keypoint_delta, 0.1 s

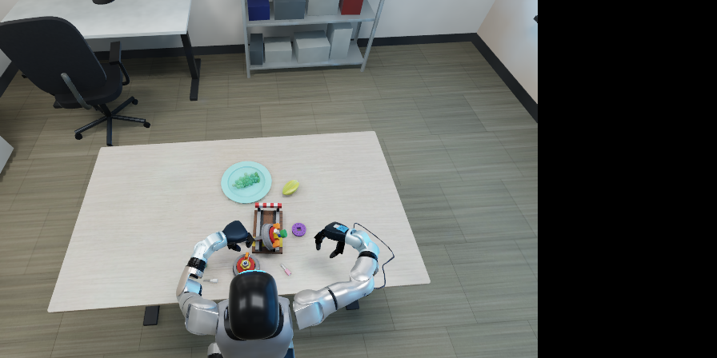R 197 1064 398, -47 57 -67, -81 1 58, 41, tips -56 57 113, -53 105 120, -62 49 36. L -111 1110 438, 15 99 -6, 93 -13 34, 22, tips 2 66 123, 1 96 129, 42 42 54. Camera 1215, -1 83 56, 100 1 0

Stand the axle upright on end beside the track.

R500500500504500497496500503t500500500i500500500 L486502516518495504514498482t500500500i500499500m500500500
